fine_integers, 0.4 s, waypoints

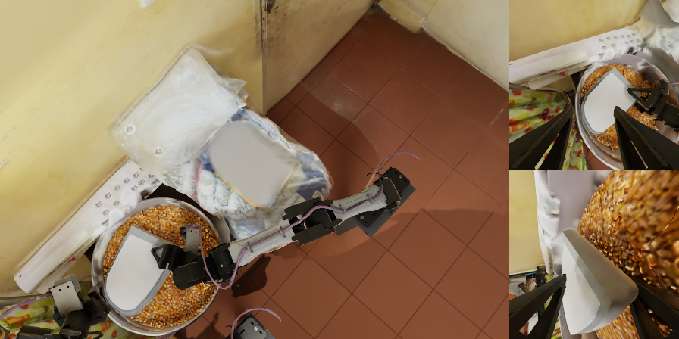R 331 260 69, 76 37 -53, -41 -36 -84, 77. L 360 435 239, 53 -36 -77, -40 -90 14, 54. Camera 91 108 1303, 18 -16 -97, -70 -71 -2
33106,25979,6948,-19712,10365,-7232,7670,36043,43475,23934,26787,-4978,9046,5429

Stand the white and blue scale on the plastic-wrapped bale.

32995,25911,6791,-19871,10316,-7251,4892,36034,43480,23935,26790,-4960,9018,5399
